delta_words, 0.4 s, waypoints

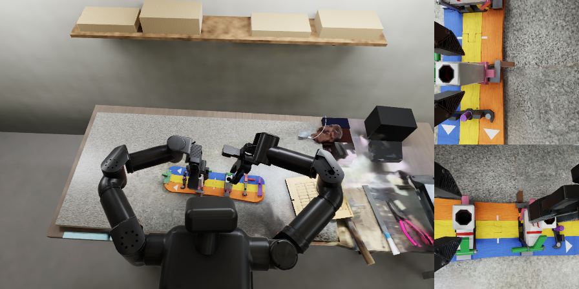R 75 1199 556, -36 93 -8, 12 13 98, 56. L -92 1230 570, 1 100 6, -99 0 11, 50. Camera 1344, 0 85 53, 100 0 0

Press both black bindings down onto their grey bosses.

R left 6 down 16 near 2 tipaway 0 open 1 L down 4 near 1 close 39
